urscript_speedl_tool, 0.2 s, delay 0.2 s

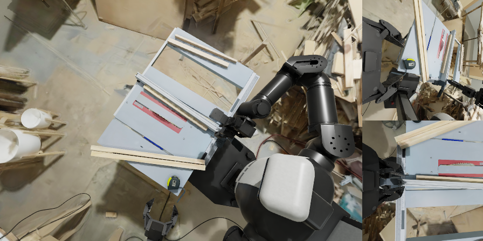R 202 936 95, -18 98 7, 53 3 84, 36. L -78 879 -251, 19 76 62, 95 0 -30, 92. Camera 1023, 0 99 15, 100 0 0

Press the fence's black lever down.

speedl(in_tool([-0.251, -0.031, -0.021, 0.26, -0.37, -0.26]), a=5) # right
rq_move(255) # right
speedl(in_tool([0.000, 0.000, 0.000, 0.00, 0.00, 0.00]), a=5) # left
rq_move(0) # left
